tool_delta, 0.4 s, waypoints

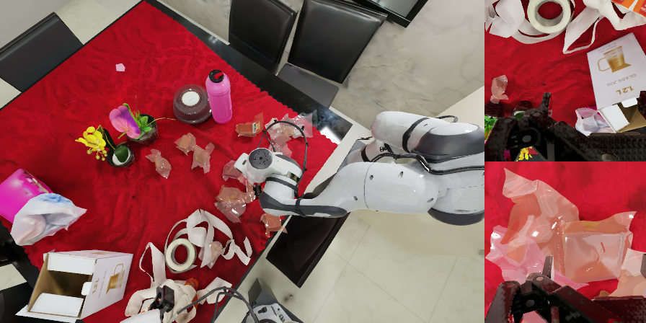R 56 961 224, 1 100 1, 14 1 -99, 88. L -231 635 -157, -37 89 26, -58 0 -82, 87. Camera 1022, 0 95 32, 100 0 0

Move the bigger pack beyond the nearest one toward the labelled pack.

R497501542499499500500
